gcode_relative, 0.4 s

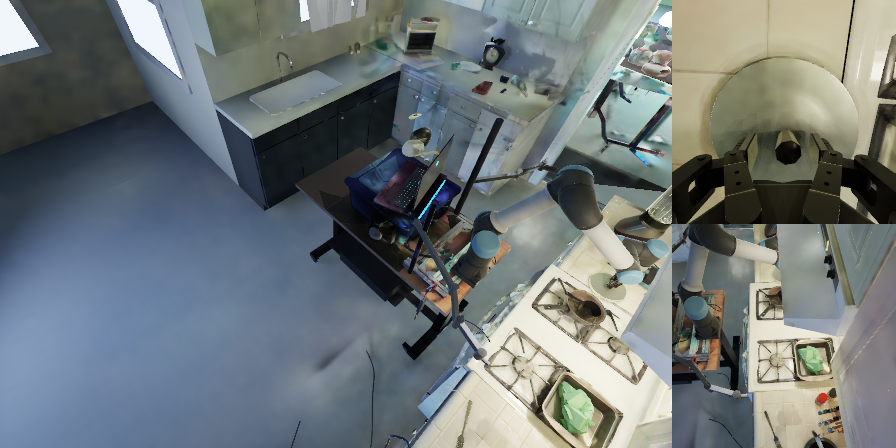R 498 393 44, -1 0 -100, 6 -100 0, 48. Camera 203 -1107 1412, -48 43 -77, 67 75 0

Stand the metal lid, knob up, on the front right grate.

G91 G1 X0.1 Y0.2 Z0.7 A0.0 B0.0 C0.0 S0.0
